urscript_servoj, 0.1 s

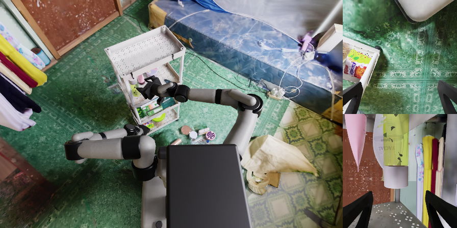R joints -95 32 -81 -114 -82 -5 -19, 412 195 712, 54 76 -36, -82 57 -3, 64. L joints -57 82 -94 -129 -33 14 -51, 245 241 358, 1 3 -100, -83 55 1, 89. Camera -161 43 1494, 46 0 -89, 0 -100 0
servoj([-1.6623, 0.5522, -1.4106, -1.9950, -1.4384, -0.0918, -0.3268]) # right
rq_move(74) # right
servoj([-1.0029, 1.4228, -1.6471, -2.2431, -0.5717, 0.2458, -0.8831]) # left
rq_move(2) # left

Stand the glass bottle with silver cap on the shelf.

servoj([-1.6459, 0.6616, -1.4731, -2.1216, -1.4932, 0.0128, -0.3568]) # right
rq_move(70) # right
